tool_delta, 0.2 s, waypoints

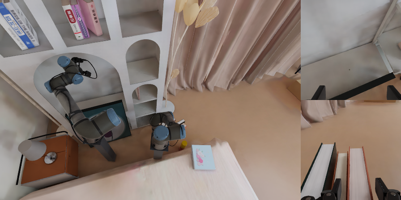R 386 1883 844, 78 44 45, 50 0 -87, 53. L -560 926 903, 3 89 46, 100 0 -7, 88. Camera 2142, 0 82 57, 100 0 0

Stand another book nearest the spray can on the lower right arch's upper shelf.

R497501502500500500499
